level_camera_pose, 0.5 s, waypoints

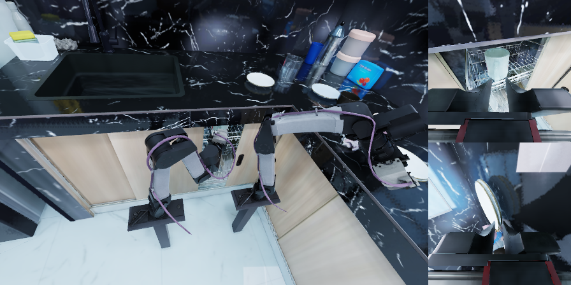R 610 385 364, 81 57 -11, -56 82 10, 18. L 93 603 616, 17 -16 97, 99 1 -17, 33. Camera 416, 8 72 69, 99 -11 0
R652596341581557489444582510018 L523651404517484597599501483033

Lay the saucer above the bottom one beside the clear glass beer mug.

R652596341582556488444583509000 L523651404517484597599501483034
